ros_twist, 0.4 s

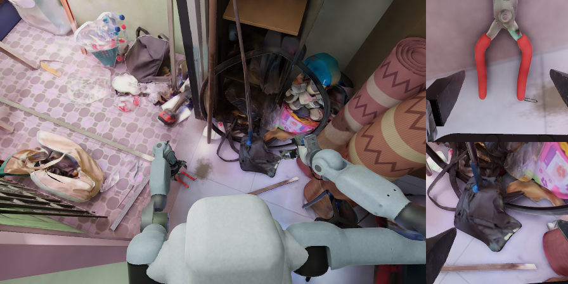R 420 -345 441, 54 12 -83, 27 -96 3, 101. L 431 202 97, -17 -19 -97, 78 -63 -1, 85. Camera 25 22 1514, 39 -1 -92, -8 -100 -2

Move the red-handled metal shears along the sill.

right_twist: {linear: {x: 0.000, y: 0.000, z: 0.000}, angular: {x: 0.00, y: 0.00, z: 0.00}}
right_gripper: {position: 0.101}
left_twist: {linear: {x: -0.004, y: 0.001, z: -0.032}, angular: {x: -0.10, y: 0.10, z: 0.00}}
left_gripper: {position: 0.084}
